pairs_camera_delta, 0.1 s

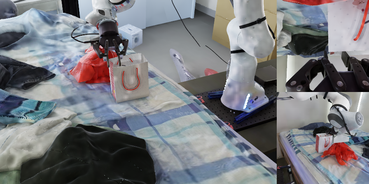R -90 -107 1177, 17 90 -40, 98 -13 12, 37. Camera 735, 1 -83 -56

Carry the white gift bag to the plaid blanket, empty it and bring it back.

position x=+1 y=+7 z=-1 rotation rx=+0.3 ry=+0.2 rz=+0.7 grip=-37
